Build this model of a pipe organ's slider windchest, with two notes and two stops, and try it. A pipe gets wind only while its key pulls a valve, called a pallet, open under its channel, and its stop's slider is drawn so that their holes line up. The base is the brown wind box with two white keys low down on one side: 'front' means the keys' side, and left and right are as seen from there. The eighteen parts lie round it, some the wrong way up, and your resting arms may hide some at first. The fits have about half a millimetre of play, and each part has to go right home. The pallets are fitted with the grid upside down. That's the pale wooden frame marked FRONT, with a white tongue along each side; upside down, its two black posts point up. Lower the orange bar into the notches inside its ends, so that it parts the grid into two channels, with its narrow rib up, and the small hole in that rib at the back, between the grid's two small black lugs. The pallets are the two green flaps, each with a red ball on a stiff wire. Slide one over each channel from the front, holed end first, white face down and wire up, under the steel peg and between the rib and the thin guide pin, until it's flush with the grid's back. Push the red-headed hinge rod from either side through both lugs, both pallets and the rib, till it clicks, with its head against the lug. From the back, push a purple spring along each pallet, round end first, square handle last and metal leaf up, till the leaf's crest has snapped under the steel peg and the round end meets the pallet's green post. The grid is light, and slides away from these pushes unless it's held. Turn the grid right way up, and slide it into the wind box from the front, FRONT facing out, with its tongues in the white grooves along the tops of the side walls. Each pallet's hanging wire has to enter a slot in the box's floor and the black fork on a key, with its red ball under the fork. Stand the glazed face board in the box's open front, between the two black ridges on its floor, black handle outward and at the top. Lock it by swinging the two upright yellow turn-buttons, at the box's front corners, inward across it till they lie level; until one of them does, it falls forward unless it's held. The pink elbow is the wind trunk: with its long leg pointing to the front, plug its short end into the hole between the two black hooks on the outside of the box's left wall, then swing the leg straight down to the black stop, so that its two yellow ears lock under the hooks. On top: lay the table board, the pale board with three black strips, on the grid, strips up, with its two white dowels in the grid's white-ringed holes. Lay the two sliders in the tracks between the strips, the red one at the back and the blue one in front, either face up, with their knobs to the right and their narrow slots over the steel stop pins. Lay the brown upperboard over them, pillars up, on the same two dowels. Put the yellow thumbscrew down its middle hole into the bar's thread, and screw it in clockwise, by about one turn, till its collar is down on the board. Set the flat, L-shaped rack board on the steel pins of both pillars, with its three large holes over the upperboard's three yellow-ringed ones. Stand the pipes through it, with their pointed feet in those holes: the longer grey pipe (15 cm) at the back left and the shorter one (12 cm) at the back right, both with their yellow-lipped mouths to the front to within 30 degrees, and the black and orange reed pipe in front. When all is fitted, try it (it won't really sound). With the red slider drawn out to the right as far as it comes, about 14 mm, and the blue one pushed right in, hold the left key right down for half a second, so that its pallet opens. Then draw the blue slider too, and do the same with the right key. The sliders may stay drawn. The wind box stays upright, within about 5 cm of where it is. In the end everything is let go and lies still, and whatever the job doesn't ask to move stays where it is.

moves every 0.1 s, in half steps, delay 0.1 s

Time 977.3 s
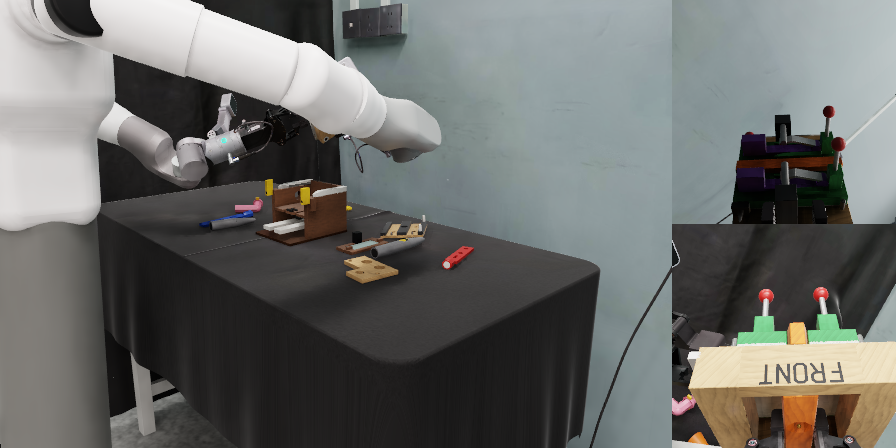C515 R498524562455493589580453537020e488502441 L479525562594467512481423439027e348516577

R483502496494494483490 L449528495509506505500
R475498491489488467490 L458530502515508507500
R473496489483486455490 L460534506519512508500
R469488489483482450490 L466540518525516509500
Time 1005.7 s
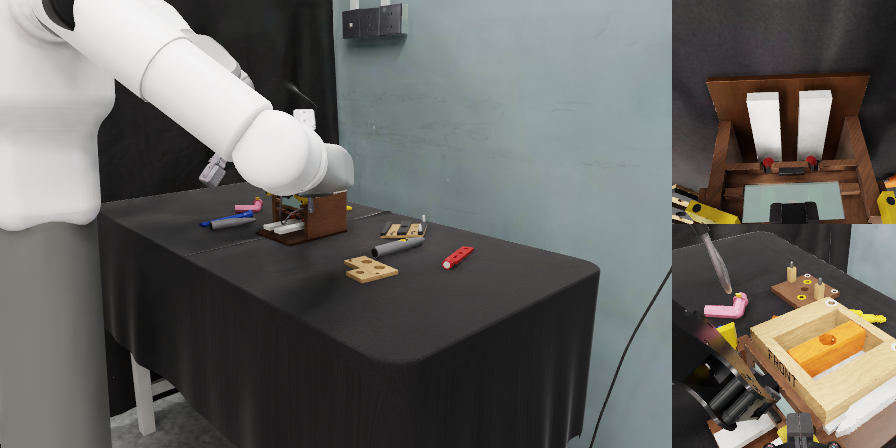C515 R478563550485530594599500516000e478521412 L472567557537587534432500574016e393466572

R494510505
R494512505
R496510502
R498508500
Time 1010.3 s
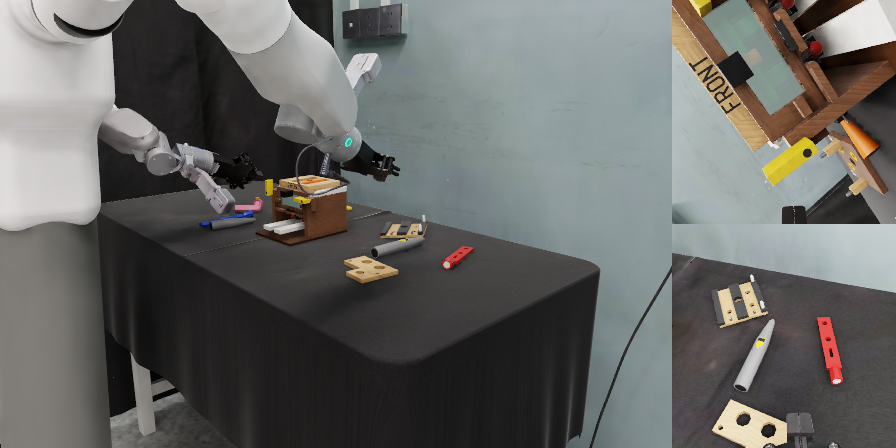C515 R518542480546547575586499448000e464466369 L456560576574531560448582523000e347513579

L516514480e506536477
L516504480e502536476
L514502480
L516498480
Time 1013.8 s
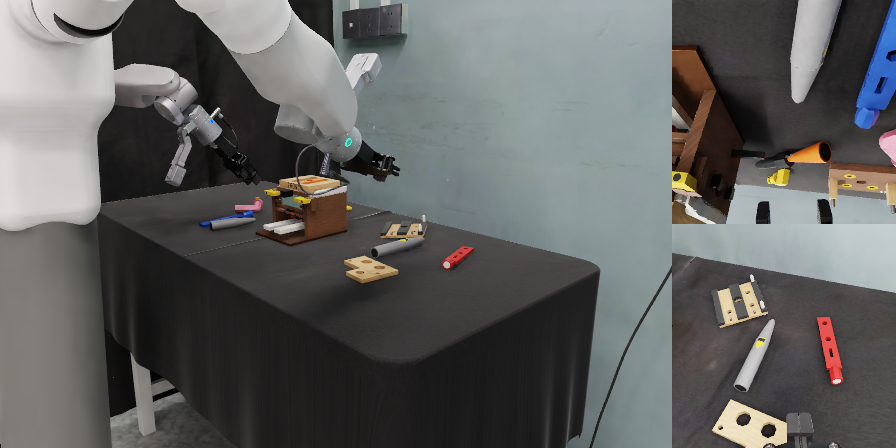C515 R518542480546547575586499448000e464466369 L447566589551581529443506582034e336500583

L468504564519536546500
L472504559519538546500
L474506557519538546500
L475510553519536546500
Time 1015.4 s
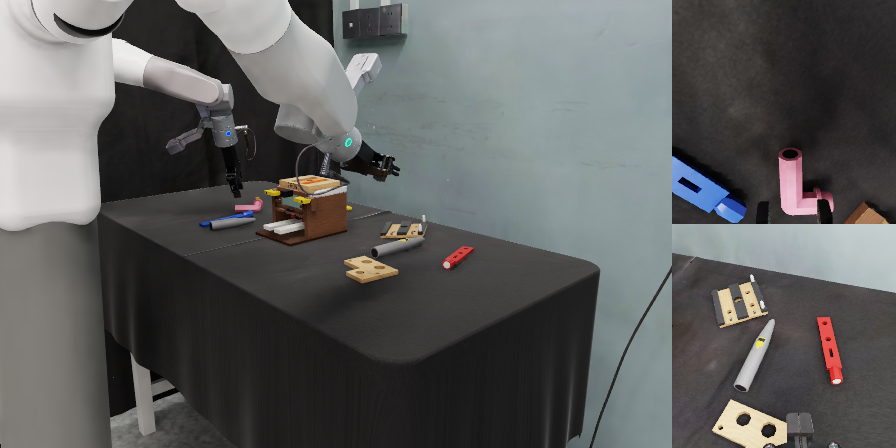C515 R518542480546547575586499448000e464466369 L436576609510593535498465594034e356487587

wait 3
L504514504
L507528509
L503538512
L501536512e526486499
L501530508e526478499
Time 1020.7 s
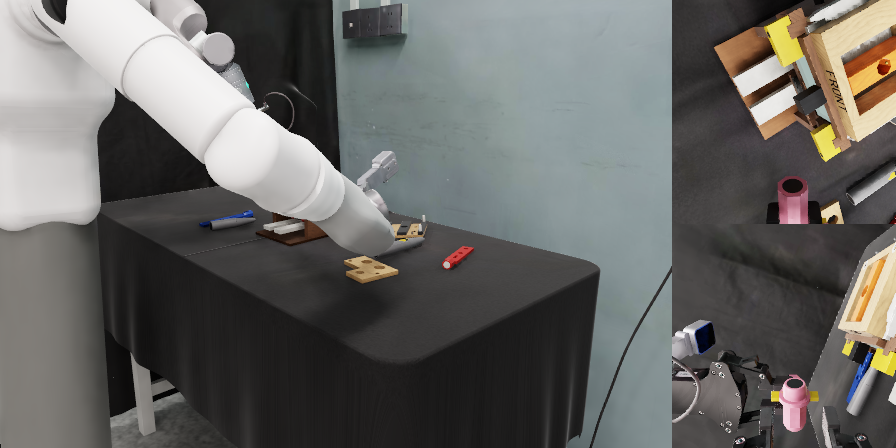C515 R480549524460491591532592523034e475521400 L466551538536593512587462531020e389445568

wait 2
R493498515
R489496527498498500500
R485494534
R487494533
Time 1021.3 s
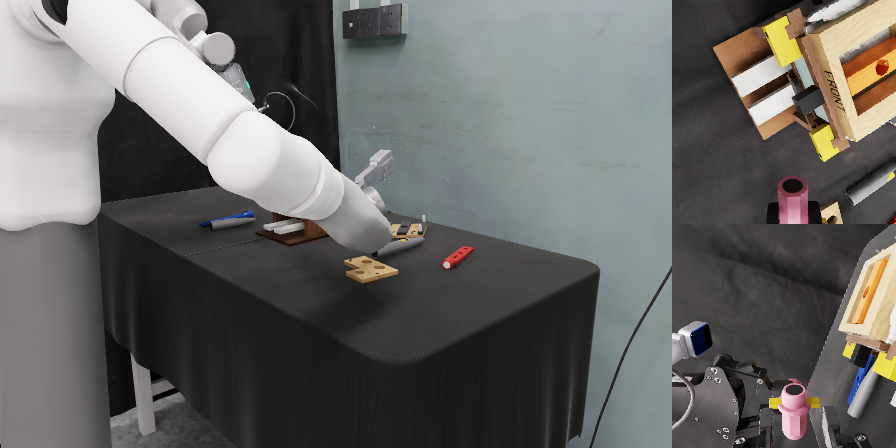C515 R479549528459491591531592523034e475522402 L466550538536593512587462531020e389445567

R489496527498500502500
R492498521
R492496517
R491496515
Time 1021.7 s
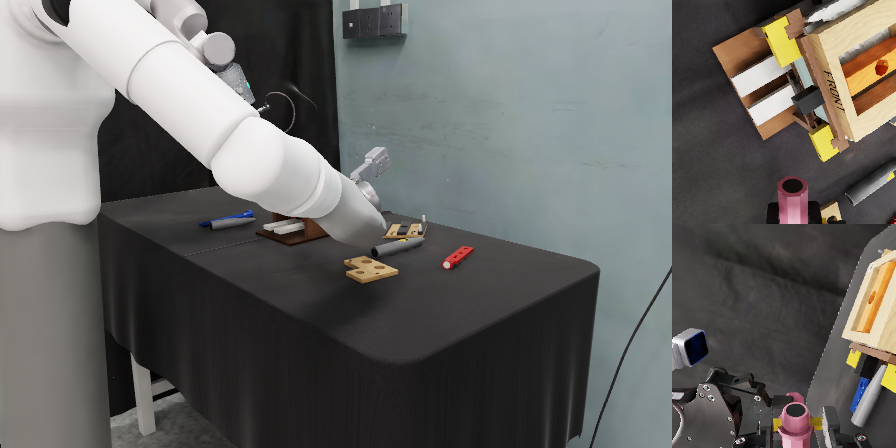C515 R477548533459492591531593522034e475523405 L466550538536593512587462531020e389445567

R495498511
R493496513
R491496515 L500498496
R490494517 L501498494
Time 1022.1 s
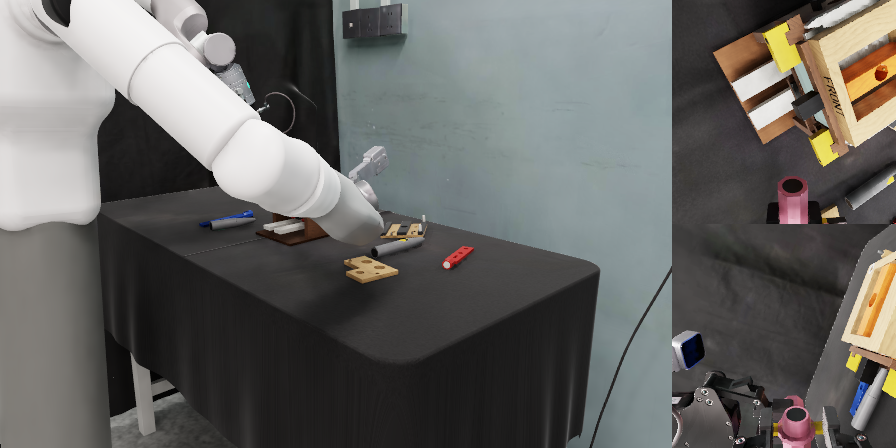C515 R477548534460492591531593521034e475524406 L466551539535593514587462531020e389445567

R491494511502498500466 L501498490
R491494507502498500466 L503498488
R496498502500500500478
R496500500500500500482
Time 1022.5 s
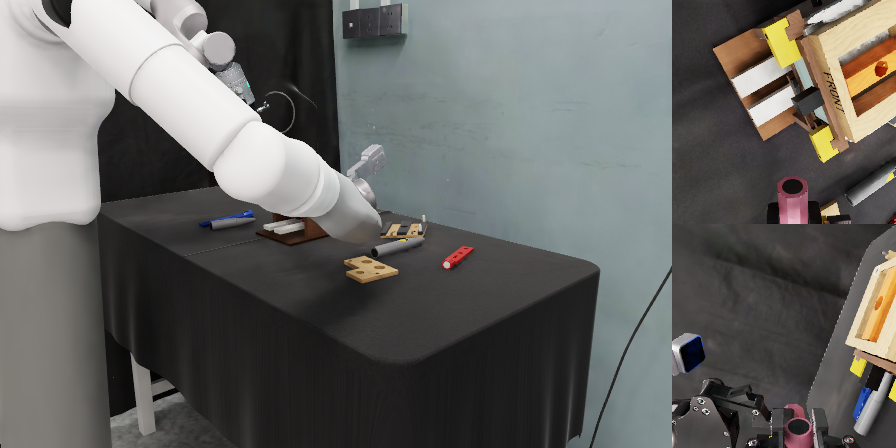C515 R476548536459492591531593522019e475524407 L466550538536593513587462531020e389445567

R496500500500500500482
R496500500500500500482
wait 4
R498500500 L502500500500500500514
R500500500 L502498500500500500512
L502498500500500500510
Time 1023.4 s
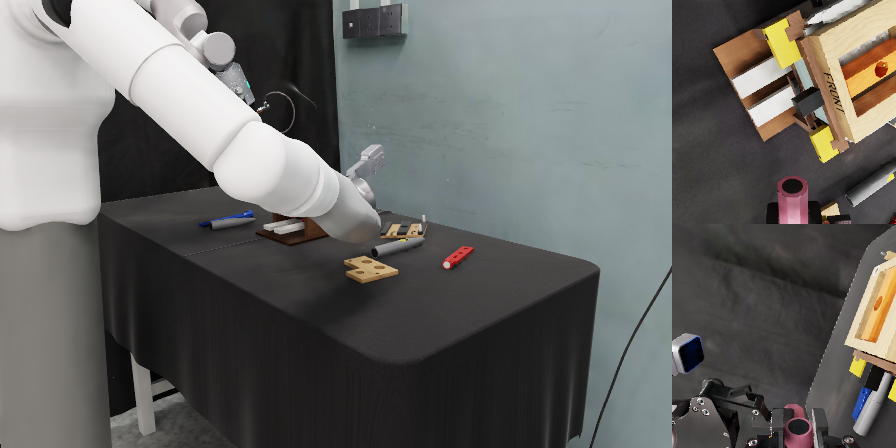C515 R476548536460492591531593522019e475524407 L467550537536593512587462531028e389445567

L498500504
L498500504
L498500504
L492482501
L486464497
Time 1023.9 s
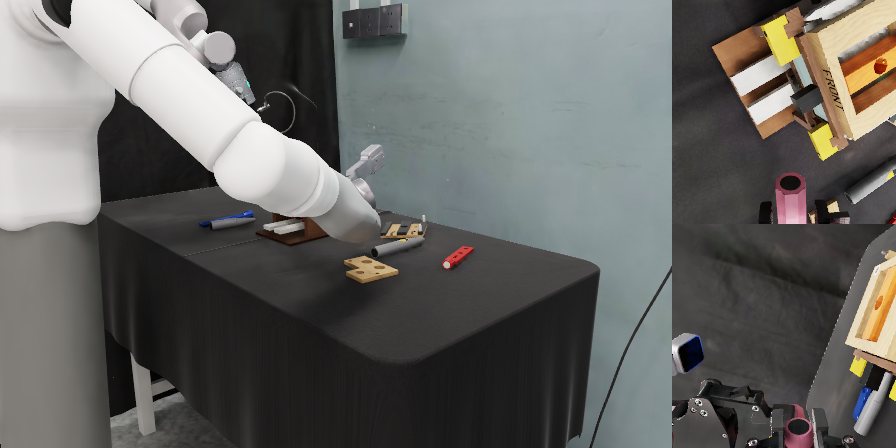C515 R476548536459492591531593522019e475524407 L466550538535593513587462531030e388444567

L481442492
L477430490498498498500
R500498498501498492490 L487444491473486493500
R498498496502498484490 L495464494449476489500
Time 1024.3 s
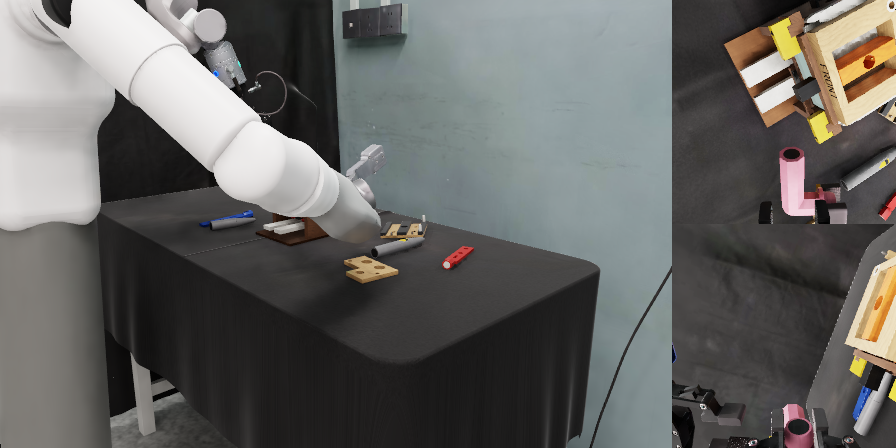C515 R475548536459493591532592522019e475524407 L462538535536593507586464537030e380441570

R501496494503496470490 L502482502440468488500
R499496492504492459490 L506492501442464488500
R501490492507492451490 L508496501444458488500
R499492490508490443490 L508498503445456490500
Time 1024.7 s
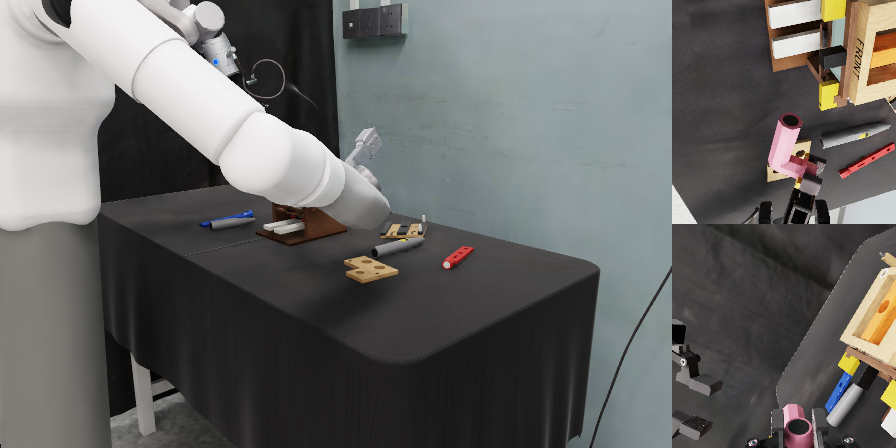C515 R475548534454502589556579527019e477521406 L464535535547586480568479570030e366451581

R499492490512488440490 L508500501447454491500
R501490490514488442490 L508502503449452493500
R499492490514486444490 L506502501453450495500
R499492490516486444490 L506502503454448499500
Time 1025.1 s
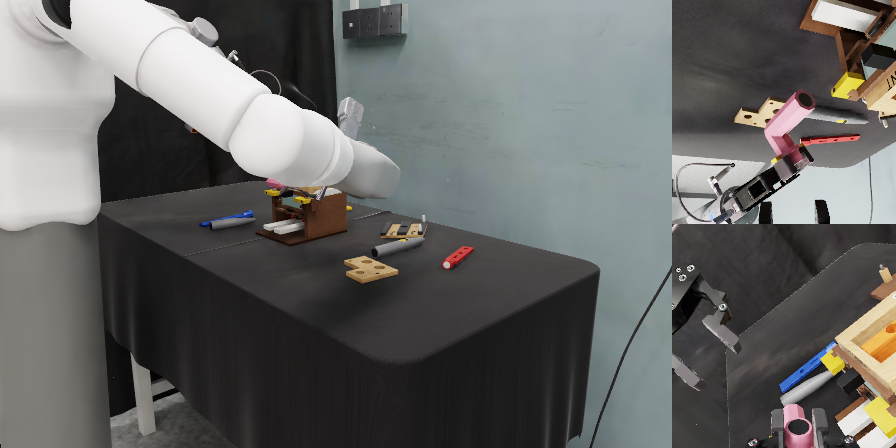C515 R474547532449515585580546539019e480516405 L466534536561573470538506592030e357463587

R499492492516486444490 L506500501456448503500
R499492490516484444490 L508500503458448504500e479548506
R499490492518482444490 L508500499458448506500e486544505
R499492492519480446490 L506502499457446510500
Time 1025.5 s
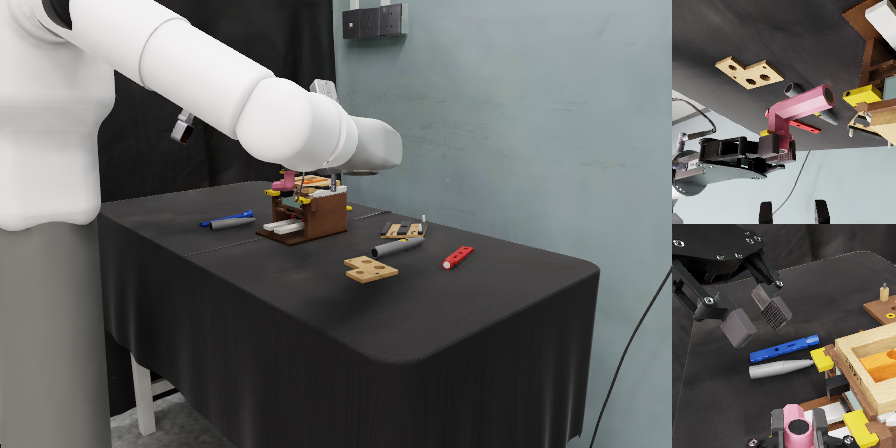C515 R474546531448526581585504553019e482512404 L468533537571566474500537593030e352471588

R499492490521480446490e502492498 L506500499459448514500
R499492490521478448490e502494496 L506498501462450518500
R499492490519478450490 L508496499462452520500
R501492492519476448490 L508496497462452522500
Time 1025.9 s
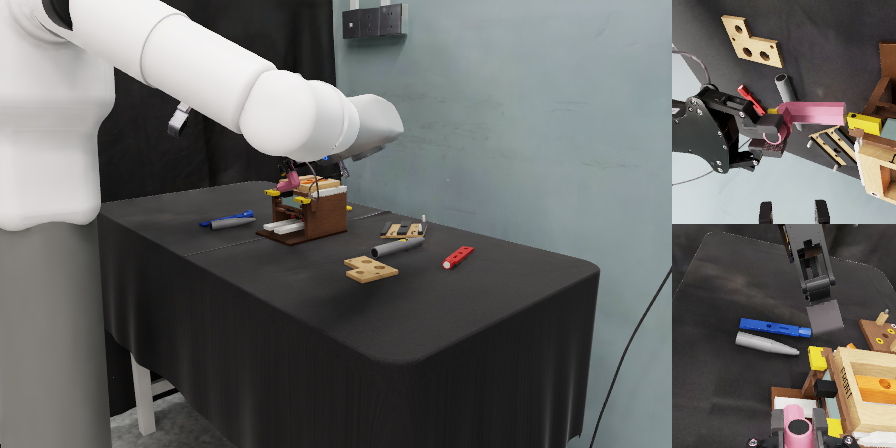C515 R473546528447535577569465564019e483510404 L470533538570569482460559570030e354474588

R501490494519474448490 L510496499460452526500
R499490492519474450490 L510496499459454528500
R499490492519472450490 L512494503459458530500
R499492492517472450490 L510494503459460532500
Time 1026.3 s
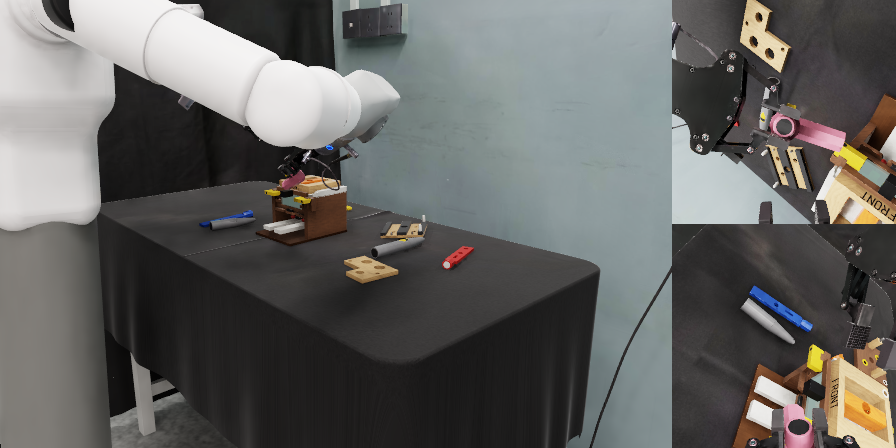C515 R473545527447544572541439568019e484507404 L470533538562577483432563536030e360476588

R499490494515470450490 L512492503457462533500e533520493
R499488492515470450490 L510494501455464535500e533524493
R499488494513468450490 L510498499452468537500
R497488494511466451490 L512498499452470537500
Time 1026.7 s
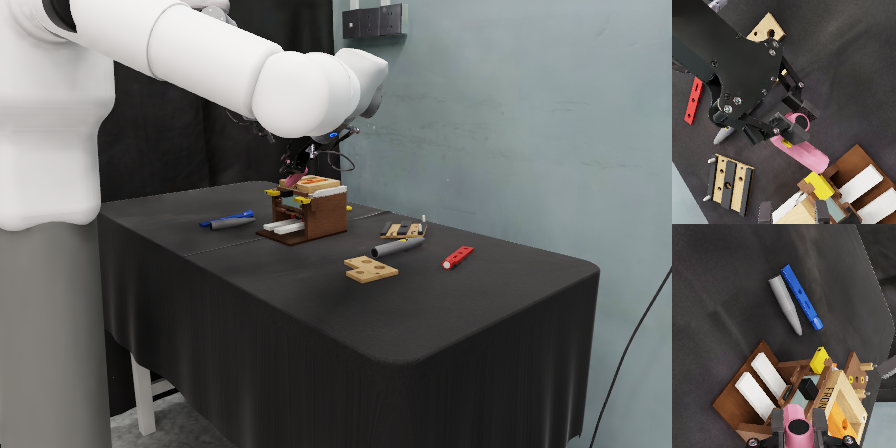C515 R473545525450557566499424565019e486505405 L471533538546584471412547496030e366479586

R497486494511466449490 L512500501451472535500
R497486494509466451490 L510502497451476535500
R495486494507466451490 L508506497459482528500
R495488494505466449490 L510508497468488521500
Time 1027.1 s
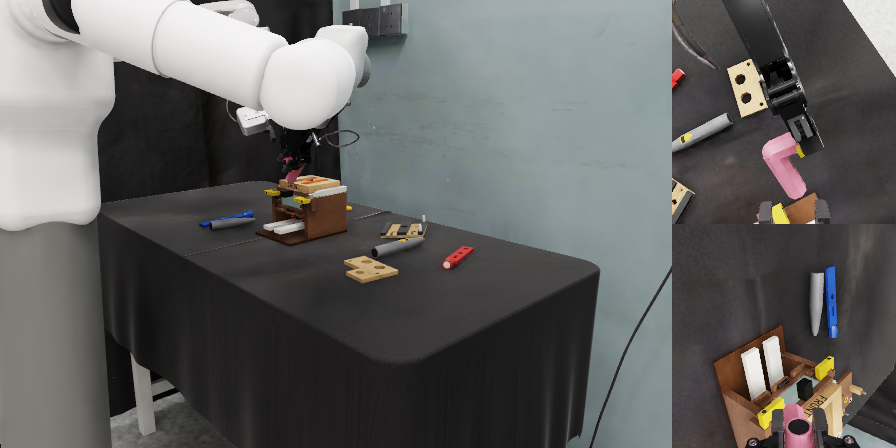C515 R473544522460572557452431554019e487502408 L473532537531579447407514467030e373482584

R495488494503466449490 L506508495477492514500e517496494
R495488494501466450490 L505508493483494510500e514490497
R493488495499472454490 L502506502493498507500
R493490495498476460490
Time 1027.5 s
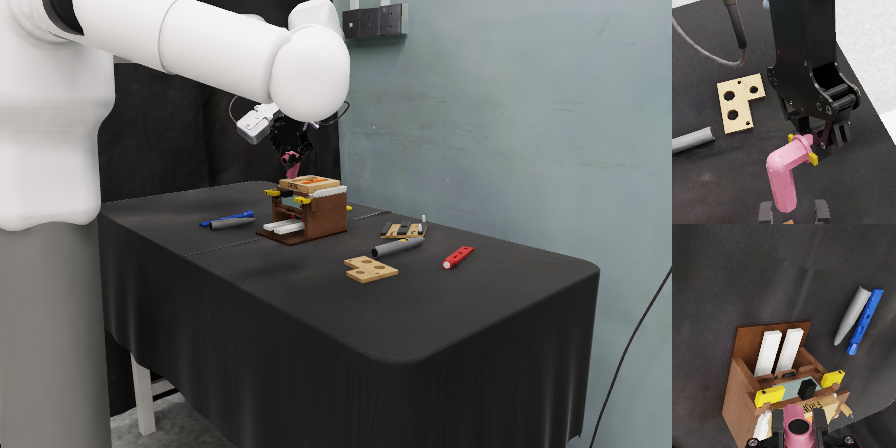C515 R473543521475583550422452541019e489500411 L473534536527574438408502462030e376483583

R493492495497482472490
R496494496498486482490
R498496498499492490490 Le500482502
R498498498e504488498 Le500482502
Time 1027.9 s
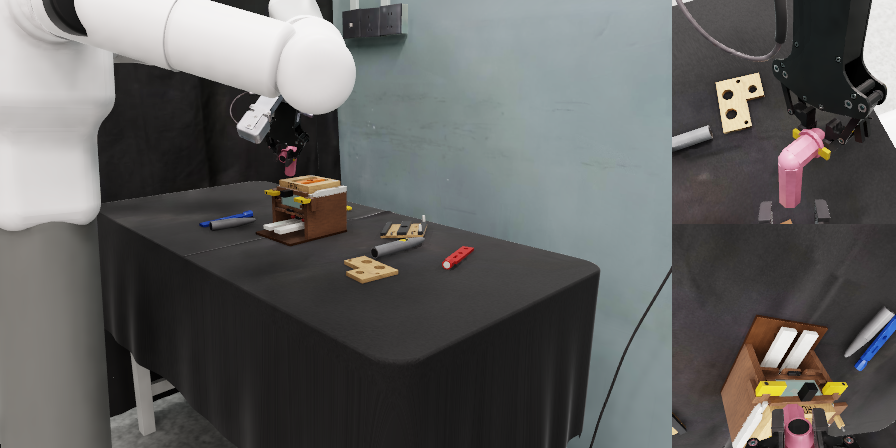C515 R472542520485587546411468532019e490499413 L474534536527573438408501462030e376483583

Re502488496
hold
hold
hold
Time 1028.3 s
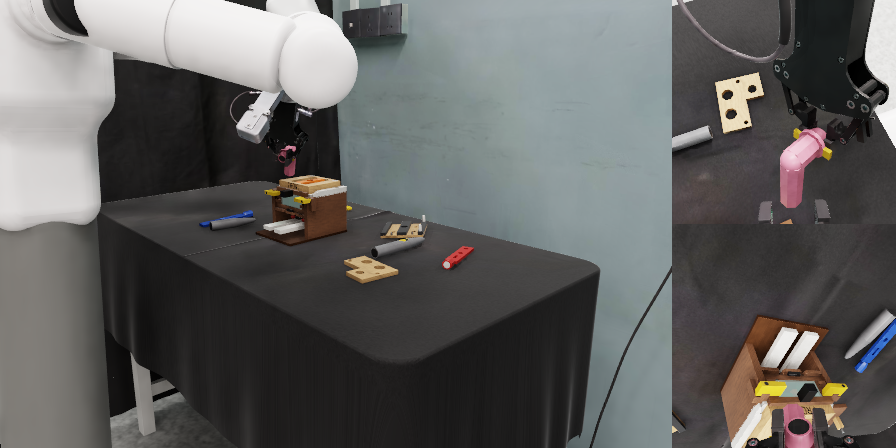C515 R472542520485588546410469531019e490497413 L473534536526574438408501462030e377481583

hold
hold
hold
hold
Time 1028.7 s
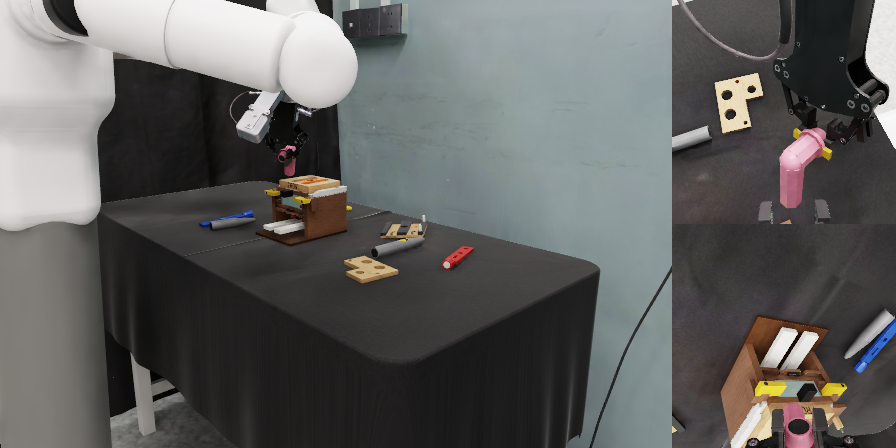C515 R472542520485588546410469531019e490497413 L474534536527574438408501462030e377481583

hold
L505514489500500496500
L508526481497502494500
L505536475498502496500
L506534477498502496500
L502526480
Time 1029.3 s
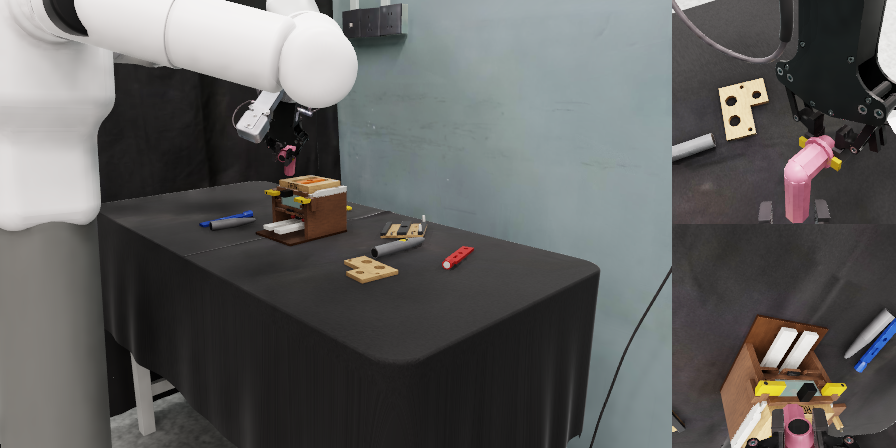C515 R472542520485588546410469531019e490497413 L476539532529572437408505462030e377483582

L502522484e508500497
L505516485e508494497
L503514490
L501508494
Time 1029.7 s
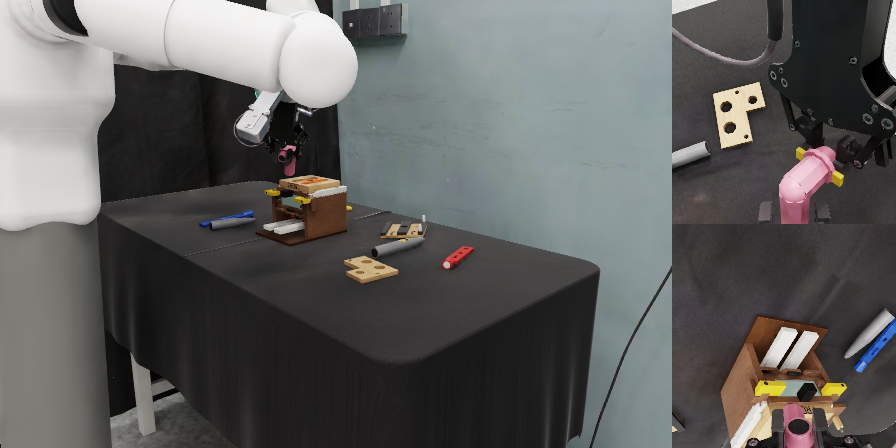C515 R472542520485588546410469531019e490497413 L477542530529571436407505463030e379484581

L501510494
L503512492
L503514488
L501510492
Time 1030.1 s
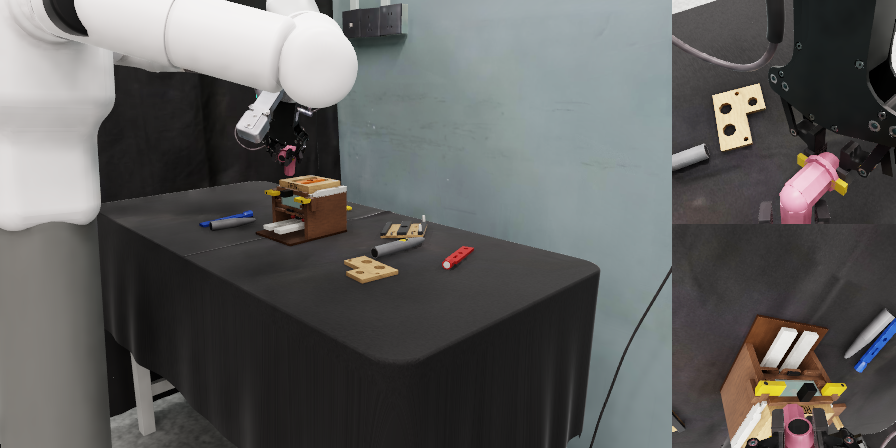C515 R472542520485588546410469531019e490497413 L477544528529571436407505463030e380485581

L500506498500500500470
L500502500500500500470
L500502500500500500481
L500502500500500500481
